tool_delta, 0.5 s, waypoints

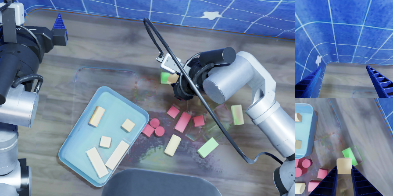R 81 1042 273, -44 87 22, 44 -1 90, 30. L -260 803 366, 4 47 88, 100 1 -5, 103. Camera 1135, 0 98 20, 100 0 0

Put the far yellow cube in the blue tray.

R590338559501500499487
